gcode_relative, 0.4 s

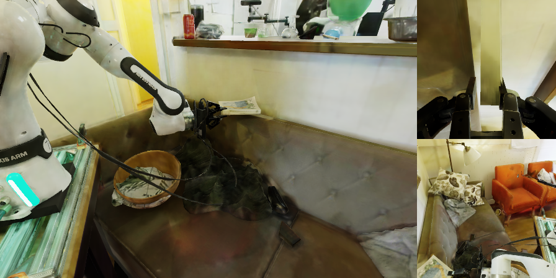R 641 338 325, 99 15 -2, 1 1 100, 28. Camera 272 -497 687, 28 83 -49, 94 -34 -3

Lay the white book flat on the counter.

G91 G1 X0.2 Y1.0 Z-0.7 A-0.1 B-0.1 C-0.1 S0.2
